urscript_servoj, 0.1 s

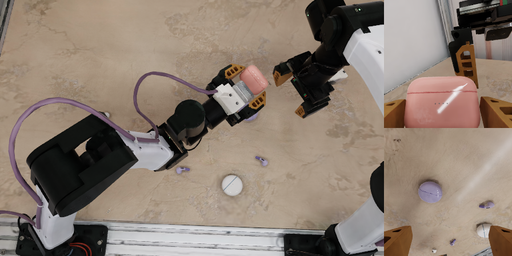R joints 12 106 95 -81 -14 70, 321 -195 138, -9 21 -97, -86 -51 -3, 66. L joints -51 118 50 70 -2 9, 344 -106 150, 66 -75 3, -73 -66 -19, 60. Camera 18 16 802, 31 0 -95, 4 -100 1
servoj([0.2124, 1.8574, 1.6525, -1.4093, -0.2357, 1.2234]) # right
rq_move(73) # right
servoj([-0.8835, 2.0616, 0.8797, 1.2172, -0.0345, 0.1631]) # left
rq_move(89) # left

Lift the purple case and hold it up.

servoj([0.3605, 1.9351, 1.5648, -1.2063, -0.0555, 1.4367]) # right
servoj([-0.8328, 1.9091, 0.8165, 0.7644, -0.1751, -0.0402]) # left
rq_move(107) # left
